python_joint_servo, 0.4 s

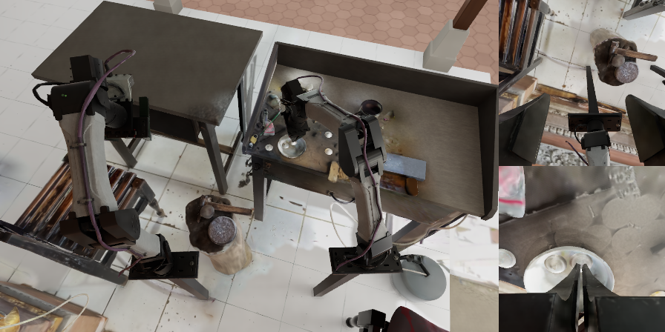R joints 23 129 105 -47 4 10, 444 -129 29, 32 6 -95, 22 -98 1, 3. L joints 10 85 109 -87 6 9, 273 347 302, 48 -2 -88, -1 -100 1, 87. Camera -190 30 929, 50 1 -87, -2 -100 -2
right.servo_j([0.396, 2.256, 1.827, -0.816, 0.065, 0.169])
right.gripper.move(0.003)
left.servo_j([0.177, 1.477, 1.911, -1.517, 0.102, 0.163])
left.gripper.move(0.087)

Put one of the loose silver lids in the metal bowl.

right.servo_j([0.398, 2.260, 1.815, -0.799, 0.063, 0.170])
right.gripper.move(0.000)
